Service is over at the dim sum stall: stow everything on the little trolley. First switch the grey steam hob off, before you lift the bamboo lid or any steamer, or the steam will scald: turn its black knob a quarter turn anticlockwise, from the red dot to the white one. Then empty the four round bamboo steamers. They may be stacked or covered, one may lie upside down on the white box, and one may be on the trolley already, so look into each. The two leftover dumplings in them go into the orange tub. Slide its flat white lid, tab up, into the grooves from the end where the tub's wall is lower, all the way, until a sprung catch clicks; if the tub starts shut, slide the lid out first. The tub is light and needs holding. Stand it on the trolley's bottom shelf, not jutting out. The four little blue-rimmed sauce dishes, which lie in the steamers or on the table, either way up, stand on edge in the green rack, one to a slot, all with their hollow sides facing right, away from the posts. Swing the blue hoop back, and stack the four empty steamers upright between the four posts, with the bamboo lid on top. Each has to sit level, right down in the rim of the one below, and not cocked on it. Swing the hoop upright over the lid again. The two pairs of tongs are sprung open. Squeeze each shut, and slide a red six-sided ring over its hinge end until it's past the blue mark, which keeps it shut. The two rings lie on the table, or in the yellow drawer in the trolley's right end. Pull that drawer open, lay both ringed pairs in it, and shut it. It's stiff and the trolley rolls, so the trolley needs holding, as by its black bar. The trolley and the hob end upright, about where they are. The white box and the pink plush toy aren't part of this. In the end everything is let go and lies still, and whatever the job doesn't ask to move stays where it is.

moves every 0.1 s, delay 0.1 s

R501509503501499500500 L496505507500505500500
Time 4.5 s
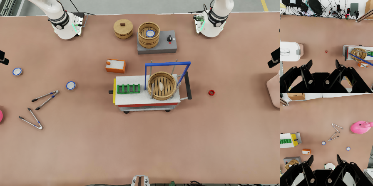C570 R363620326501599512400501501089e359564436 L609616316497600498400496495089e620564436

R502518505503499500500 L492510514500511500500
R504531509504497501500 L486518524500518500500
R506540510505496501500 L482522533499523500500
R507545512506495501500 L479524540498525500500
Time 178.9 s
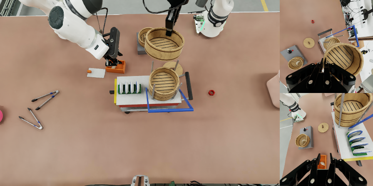C570 R467672363542590514492519402041e372564442 L521625357492595471465470411007e613562461

R523511536499507509500 L496513452497478499492
R523512536499508508500 L495509457497481500492
R525512535500509507500 L493502468498487501492
R525513535500509506500 L493496478498492501492
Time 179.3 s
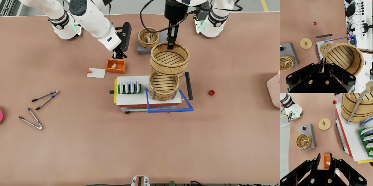C570 R473676375532594513483519403041e374564444 L523631347500595468483468407007e610562452

R527513533500510506500 L494492485498496500492
R528515532500511506500 L496490489497497500492
R531518532500512506500 L497490490497497500492
R533520532500513506500 L497491490498497500492
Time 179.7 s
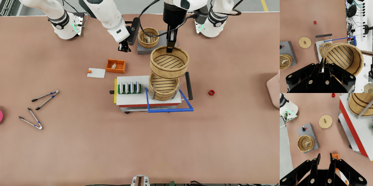C570 R479679387525596511470519406041e376564445 L522631344500595468486468406007e609562449

R532521529500512505500 L497493492
R533521529500513505500 L498497494
R534521530500514505500 L498500497
R536520531500515505500 L498502499
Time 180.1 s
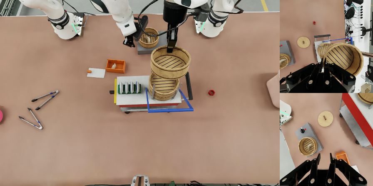C570 R485684398519598508456516412041e380565446 L522629342501594466488466407007e609563448

R538519533500516505500 L499502500
R539519533500516505500
R538520533500517505500 L500500502
R537521533500518505500 L500499502
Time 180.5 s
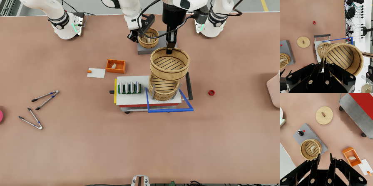C570 R491689409512599505440511421041e385567446 L521630341501594467488467406007e608563447

R536521534499519505500 L501499502
R534520533499518506500 L501499501
R528516525500513504500 L502499500
R526513520501511504500 L502499500
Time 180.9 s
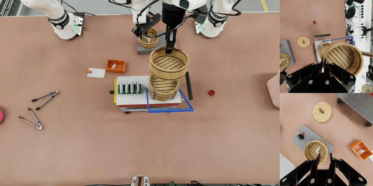C570 R497694420507600501425506434041e391570446 L521630342501594467488467406007e608563447

R523512515500510503500 L502499500
R522511513500509503500 L502499500
R521510514500508503500 L502499500
R519509512500506502500 L502499501
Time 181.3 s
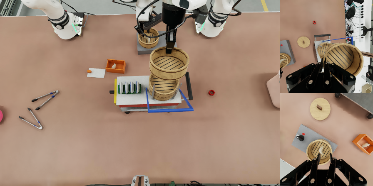C570 R500697425503600500418503443041e396572446 L521630342501594467488467406007e608563447

R518508510500504502500 L502499501
R517508509500504502500 L501499501
R517508508500504502500
R518508509500504501500
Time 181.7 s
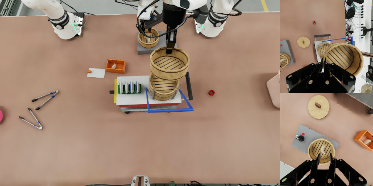C570 R502698428501600500415501448041e398573447 L521630342501594466488467406007e608563447

R518509509500504501500
R516508508
R515507506
R513505503
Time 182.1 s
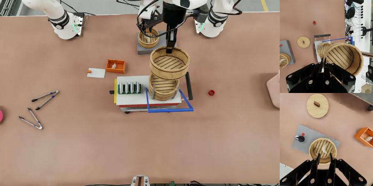C570 R503699430500600500412500452041e400574447 L521629342501594466488467406007e608563447

R513504502
R512504502
R512504502
R511504502e509507494
